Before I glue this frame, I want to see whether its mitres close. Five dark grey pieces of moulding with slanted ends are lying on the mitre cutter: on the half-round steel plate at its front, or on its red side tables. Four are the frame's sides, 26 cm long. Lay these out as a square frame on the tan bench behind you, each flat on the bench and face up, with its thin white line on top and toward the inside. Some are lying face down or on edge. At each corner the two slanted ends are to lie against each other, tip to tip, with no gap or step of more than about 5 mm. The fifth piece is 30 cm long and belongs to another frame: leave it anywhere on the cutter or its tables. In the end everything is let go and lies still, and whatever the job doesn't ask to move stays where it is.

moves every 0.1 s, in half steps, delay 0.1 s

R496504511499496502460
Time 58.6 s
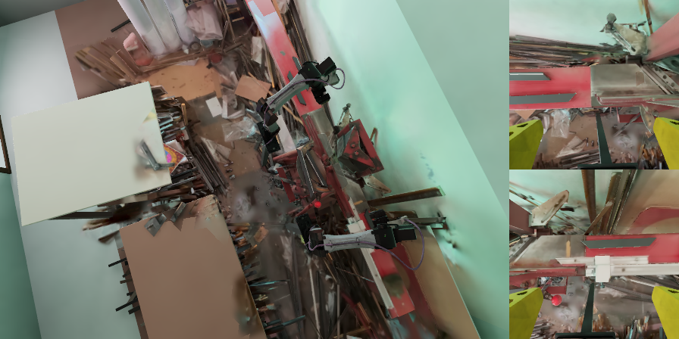C580 R643775237545588516535499406095 L583777403542590513535497407095

R492510521499492502460
R483522545498480506468
R473530565498472510489
R477518553500476506494
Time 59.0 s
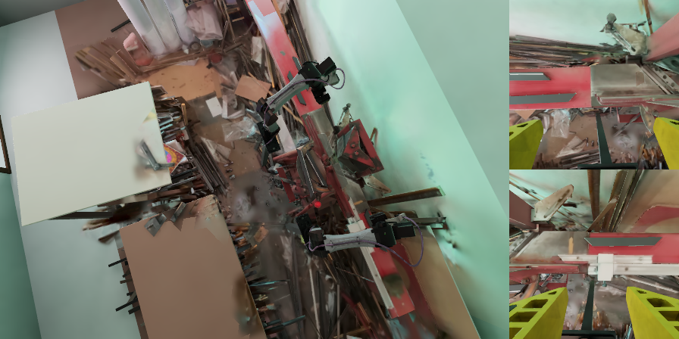C580 R642778241541589517540499408048 L583777403542590513535497407095

R474518552499476504500
R466524556498474506500
R457530567497468507500
R452526565497468507500
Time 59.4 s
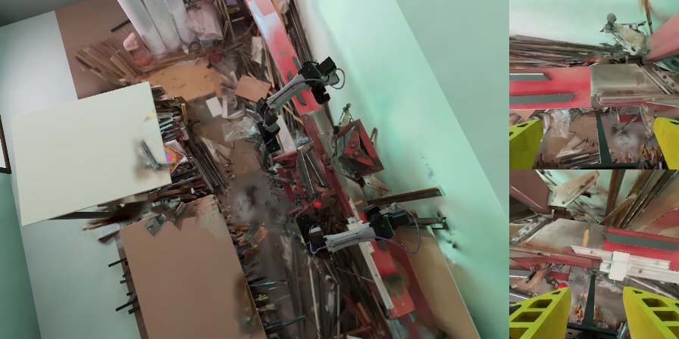C580 R637783250533592521554500416045 L583777403542590513535497407095

R450524562498468506500
R450524558496470505500
R443526553496468505500
R440526550496468505500
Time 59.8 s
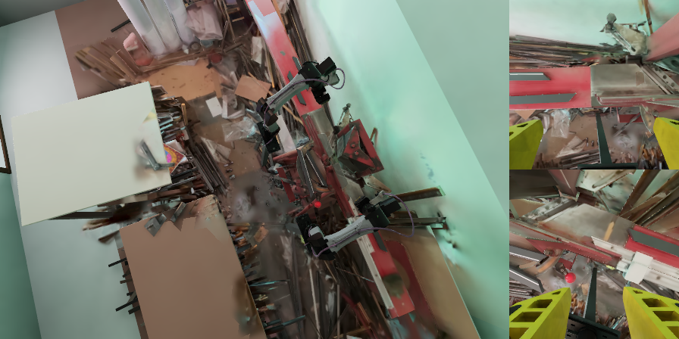C580 R628789262522594524571501429045 L583777403542590513535497407095

R442524544496470505500
R437524542496470505500
R433526541494468504500
R433524534494470504500
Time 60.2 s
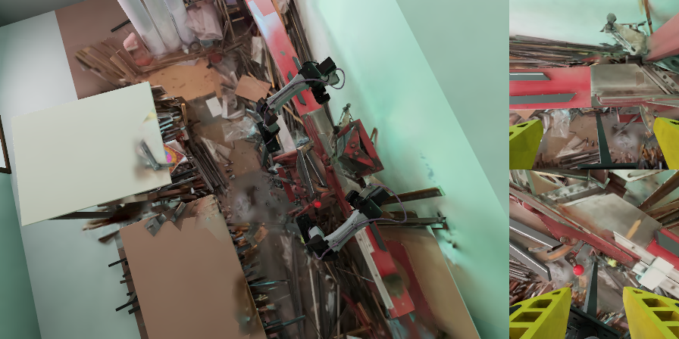C580 R618794269514596524583502444045 L583777403542590513535497407095

R433526530494468504500
R432526527492468503500
R438524521492472503500
R442524527489468502500
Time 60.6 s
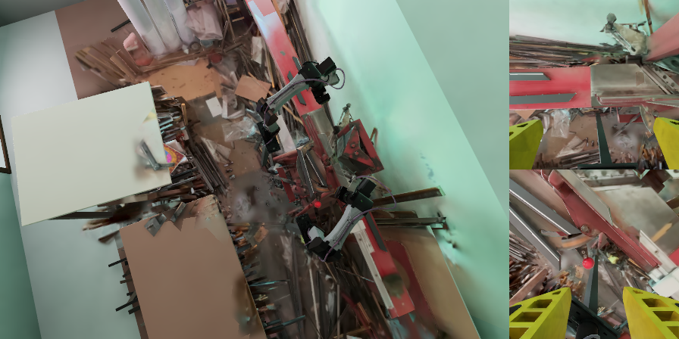C580 R608799274507597521591502458045 L583777403542590513535497407095

R449528532484466498500
R461536547476462495500
R474542556469460490500
R488540564469460486500
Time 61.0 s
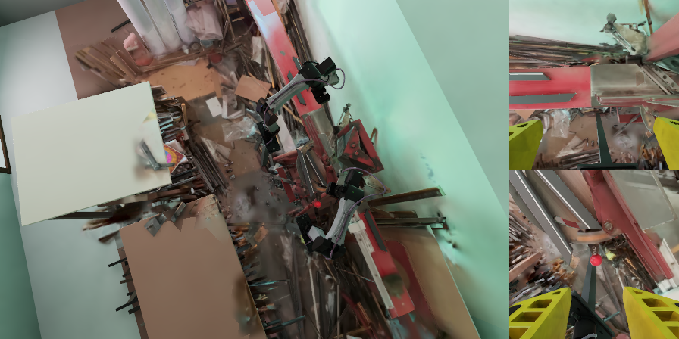C580 R599804280503599513597500477045 L583777403542590513535497407095

R494530573473458481500
R492524576480458484500
R490524576483458487500
R492518559486464492500
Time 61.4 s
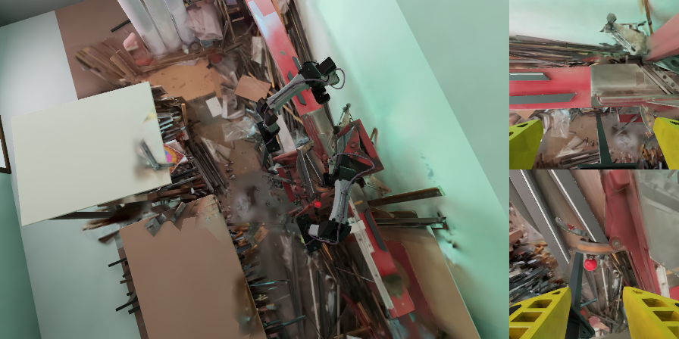C580 R597812292507600499600493498045 L583777403542590513535497407095

R489520558488464498500
R485524563490462503500
R482528564490462505500
R477538566491460507500
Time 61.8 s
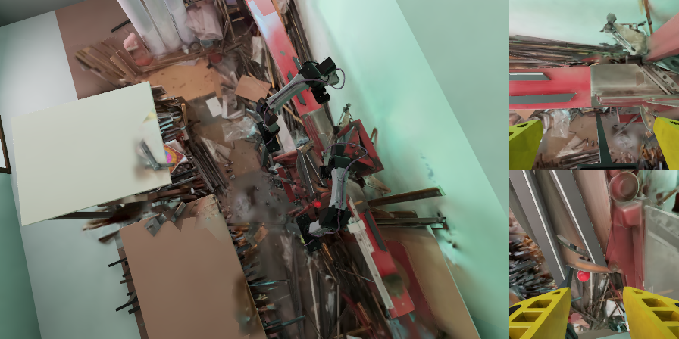C580 R596816303509599495599492515045 L583777403542590513535497407095

R475542561492462510500
R473540554492464510500
R476528540495472509500
R478526530497478507500
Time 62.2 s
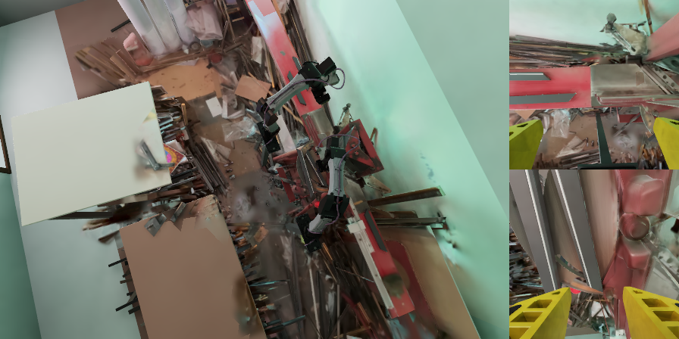C580 R594824313508599493595495531045 L583777403542590513535497407095

R479524522497482507500
R480524520497484507500
R480526518495484507500
R481522516495486507500
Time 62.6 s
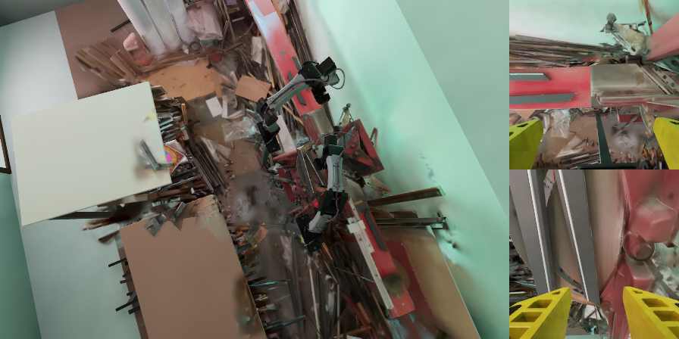C580 R593829316507599492593497538045 L583777403542590513535497407095

R482516514498488506500
R483514511498490506500
R485514507498492506500
R483520504496492505500
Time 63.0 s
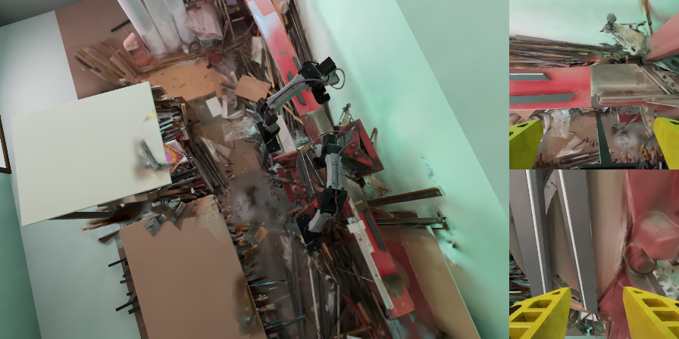C580 R592831318506600493591497540045 L583777403542590513535497407095

R485522501493492506500
R484518496493494506500
R485514494493494506500
R486510492493494506500
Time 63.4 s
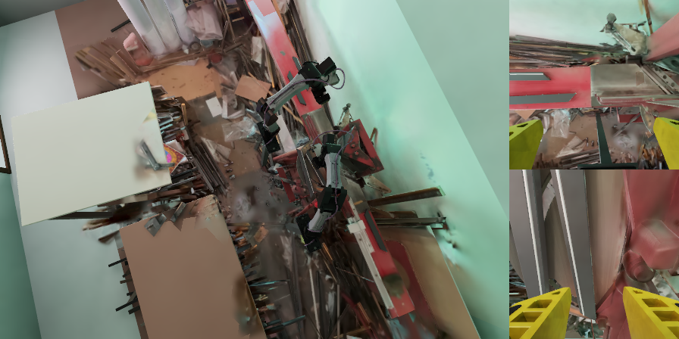C580 R592832320506600494591497541045 L583777403542590513535497407095

R485510490492496505500
R485510490492496505500
R487510489492496503500
R491506490494496504500
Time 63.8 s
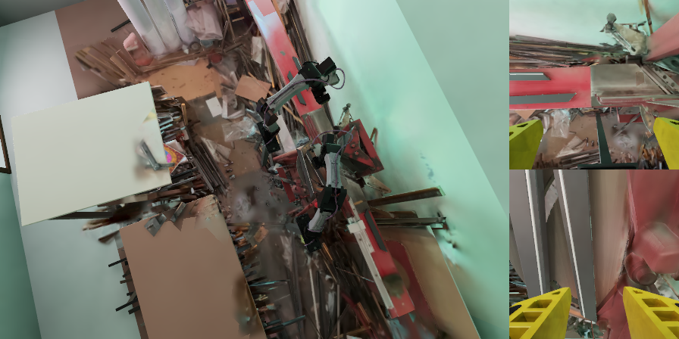C580 R592833320505600493591498542045 L583777403542590513535497407095

R495502492
R498500493
R500500496
hold
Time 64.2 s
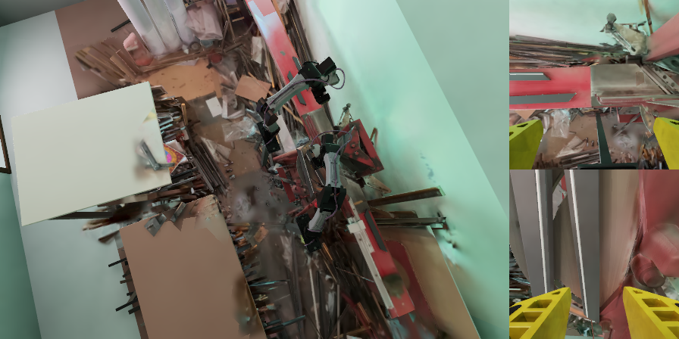C580 R590833319504600491590500544045 L583777403542590513535497407095

hold
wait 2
R493516502
R487532501
R484546502
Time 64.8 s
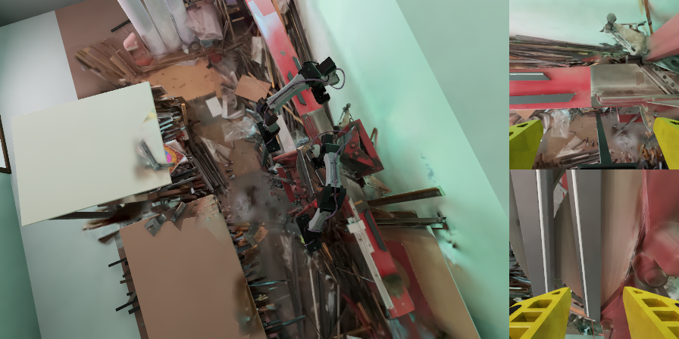C580 R590835317504599490590501544045 L583777403542590513535497407095

R484548509
R490544515507502498500
R494532517509504499500
R497526518509504499500
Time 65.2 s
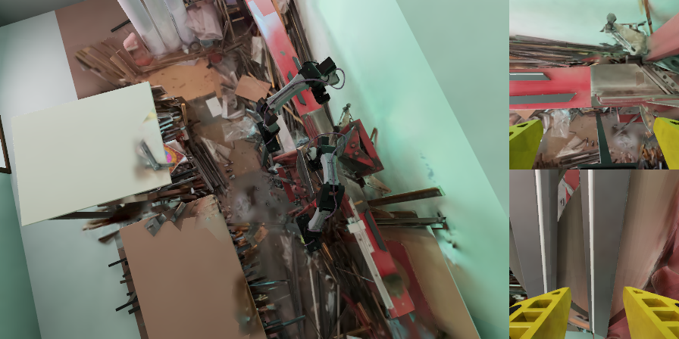C580 R588841316503599488589502546045 L583777403542590513535497407095

R497522518509506499500
R498522516507504498500
R498522512504504500500
R498522512504504500500
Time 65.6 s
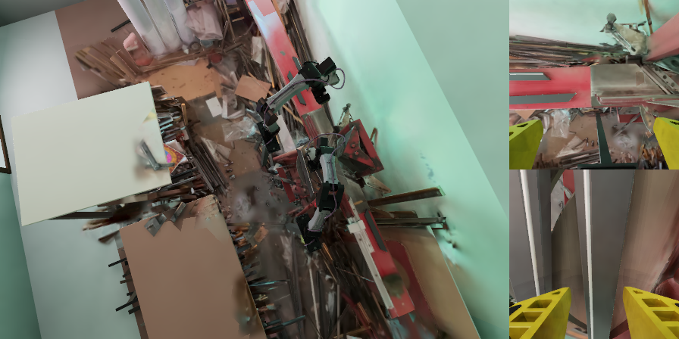C580 R588845317504599490589502545045 L583777403542590513535497407095

R498520510504504500500
R498514510504504500500
R498508510504504500500
R498504510504504500500
